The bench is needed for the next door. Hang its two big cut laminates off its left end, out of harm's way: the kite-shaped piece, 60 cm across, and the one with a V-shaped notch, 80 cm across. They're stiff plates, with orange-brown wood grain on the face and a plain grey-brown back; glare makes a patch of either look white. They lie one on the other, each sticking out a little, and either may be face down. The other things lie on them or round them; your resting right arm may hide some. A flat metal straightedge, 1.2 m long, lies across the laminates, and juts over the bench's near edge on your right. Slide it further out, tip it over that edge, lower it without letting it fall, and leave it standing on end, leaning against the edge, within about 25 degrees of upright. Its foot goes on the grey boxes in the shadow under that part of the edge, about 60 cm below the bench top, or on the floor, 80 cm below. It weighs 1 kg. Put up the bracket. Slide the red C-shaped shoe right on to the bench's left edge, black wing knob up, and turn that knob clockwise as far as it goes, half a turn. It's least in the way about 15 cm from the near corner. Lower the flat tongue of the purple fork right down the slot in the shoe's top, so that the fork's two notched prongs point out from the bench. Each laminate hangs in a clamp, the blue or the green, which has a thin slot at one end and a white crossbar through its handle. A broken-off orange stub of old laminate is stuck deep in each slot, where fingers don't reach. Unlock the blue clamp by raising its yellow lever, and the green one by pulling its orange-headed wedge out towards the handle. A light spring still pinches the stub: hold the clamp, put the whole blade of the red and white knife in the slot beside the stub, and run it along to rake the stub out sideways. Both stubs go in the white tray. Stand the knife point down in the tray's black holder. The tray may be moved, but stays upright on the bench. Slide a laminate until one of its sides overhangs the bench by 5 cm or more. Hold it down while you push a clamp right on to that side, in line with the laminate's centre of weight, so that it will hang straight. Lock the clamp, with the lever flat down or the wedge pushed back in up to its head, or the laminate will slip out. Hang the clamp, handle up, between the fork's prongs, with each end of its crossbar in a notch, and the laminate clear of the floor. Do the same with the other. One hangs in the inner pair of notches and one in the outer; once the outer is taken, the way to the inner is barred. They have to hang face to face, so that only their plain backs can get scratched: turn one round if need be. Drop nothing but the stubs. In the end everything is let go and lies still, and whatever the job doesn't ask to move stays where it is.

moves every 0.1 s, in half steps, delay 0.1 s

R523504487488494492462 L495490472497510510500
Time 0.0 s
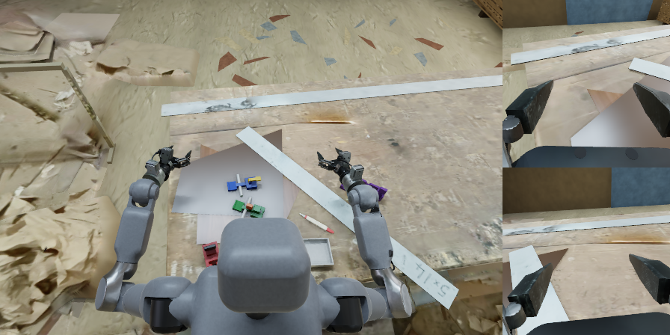C555 R591739447474523594596500527089e627749291 L430741447527526593596499472088e395750293

R546508475478488483462 L490482444494522522500
R546496486488492485471e568416492 L487480458498514516500e434426468
R545498484486492486490e570402492 L490482459498514516500e435414466
R549516472476486482500 L495492439492524523500
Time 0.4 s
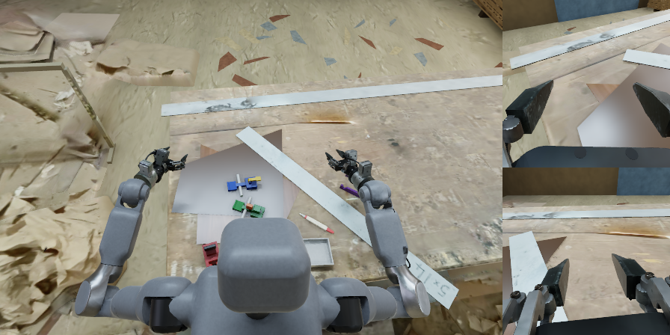C555 R597741442468537587593496536051e636737290 L428738438535532588591509461088e386739287

R543504485485492484500 L492486458496516517500
R545502484486494486500e542408498 L494484457495514515500
R545512471476488484500e546386501 L499486438491524521500e451382464
R550502484484494483500 L491480461496514517500e459394473
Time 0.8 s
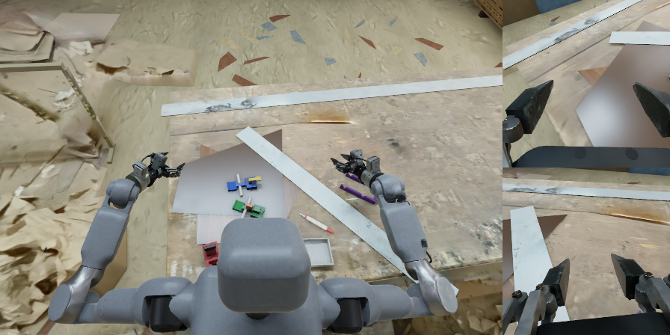C555 R605743437466553578589492544051e645721290 L427734427543541581583519447088e377723281

R548502485485492484500 L493492460492514518500
R547512473476486484500 L503496436487524520500
R569502473475488480500e516410519 L496476431485524523500e482394477
R571498474476488477500 L497480432484524524500e492434486
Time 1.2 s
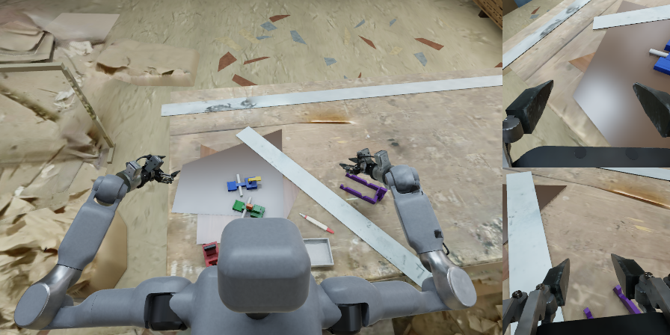C555 R614745432467568566583489554051e648706293 L425732416546554571571525434088e371705277

R571502472474486478500 L500486431484524524500
R569500473474486478500 L499482434483522522500
R568494477475488480500 L504478434482522520500e497456503
R559496476475486480500 L500478435481522523500
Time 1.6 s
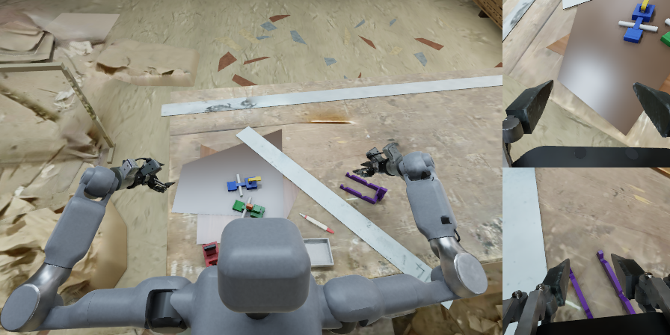C555 R628747424473584547575488565051e649695299 L426729401547570554554525420088e370694276

R556496478476486482500 L498482434479520523500
R555500476476486482500 L496482435478520522500
R555502476476486482500 L498480436478518520500
R555502476476484482500 L496480437478518522500
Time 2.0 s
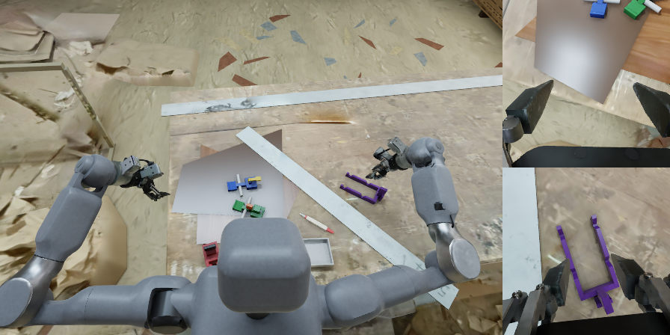C555 R640748418482595527565491575051e646691308 L426726386542584533537517409088e371681277

R532500489487492490500e490460523 L497488465488510513500e512426497
R533498487487494488500 L497490471489508511500e517416495
R539502480483490485500 L494494457484510513500
R540500482483492485500 L496490458484510515500
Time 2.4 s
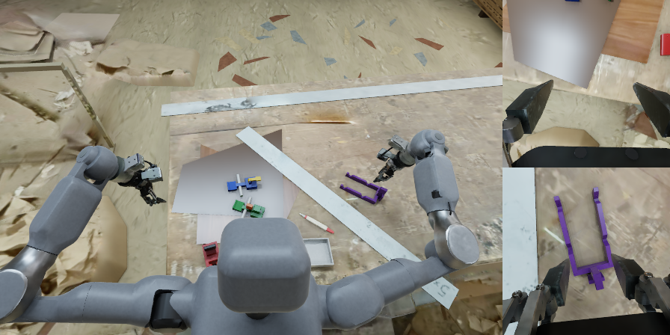C555 R647749414489598514558495581051e644683314 L426724378536591520528511404088e374666277

R528498489490496491500 L497496477490506508500e521440498
R522498491493496492500 L500496483493504505500e525436497
R520500490493496494500 L494496479492504507500
R520500490491496495500 L496496480492504507500
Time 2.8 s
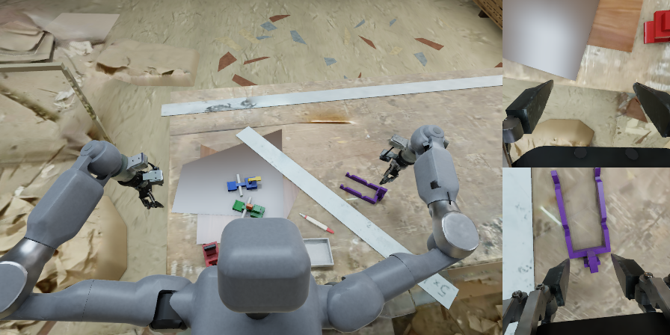C555 R651749412494599508555497583051e641676317 L426723373531594513523506403088e378654277

R518500491491496495500 L500496483493504505500e526448500
R516500491493496492500 L500496485493504505500e532440498
R514500492495498493500 L492498486494502507500
R512500493494498496500 L497498486495504504500
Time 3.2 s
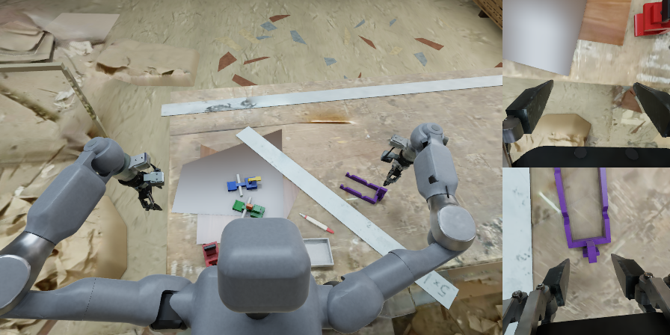C555 R654750410498600503553499585051e639672320 L426722370528596508520502402088e383645277

R512500493494496496500 L499498486495504504500e530454499
R509500496 L499498492e528458500
L494500496
hold
